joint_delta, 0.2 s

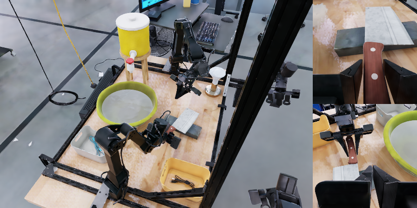R joints 32 101 78 -32 41 45, -124 -28 189, 35 70 -62, 90 -44 1, 0. L joints -21 91 24 34 -7 -2, -124 107 62, -20 -81 -56, -97 25 -2, 27. Camera -287 757 971, 23 -65 -72, -95 -33 -1

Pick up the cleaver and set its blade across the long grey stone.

L479522533429451423490
